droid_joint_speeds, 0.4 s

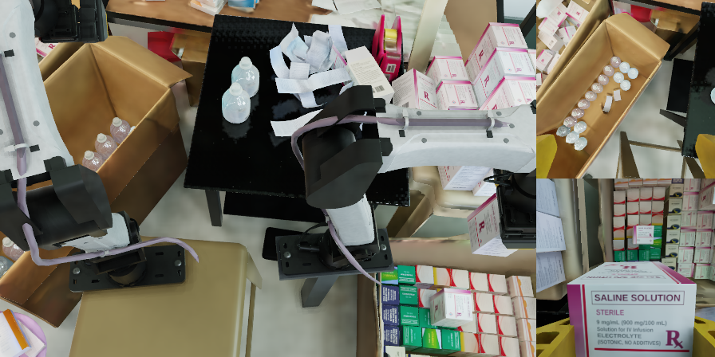R joints -93 72 70 -74 1 6, -15 -428 201, -3 -24 -97, -99 16 -1, 60. L joints 13 78 99 -83 6 12, 279 231 320, 48 1 -88, 0 -100 -1, 94. Camera -248 -9 895, 42 -7 -91, -9 -100 4

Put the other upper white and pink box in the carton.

[-0.32, -0.06, -0.41, 0.36, -0.10, -0.30, 0.43, 0.00, 0.00, 0.00, 0.00, 0.00, 0.00, 0.00]
